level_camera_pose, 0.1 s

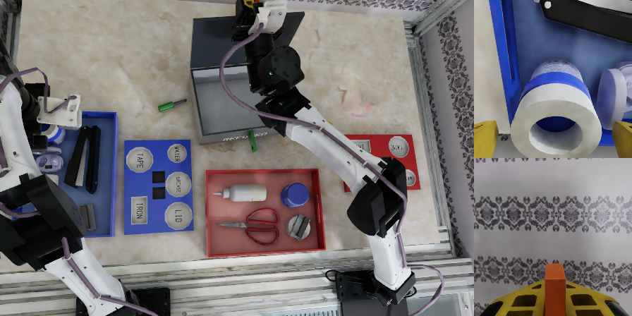R 135 562 458, -17 -20 97, 98 -1 17, 6. L -286 777 232, -1 100 0, 7 0 -100, 80. Camera 860, 18 96 22, 98 -19 0
R534640364483480597598499517006 L429694308499600500507500400080

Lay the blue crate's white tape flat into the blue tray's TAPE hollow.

R534637367482473594598500519006
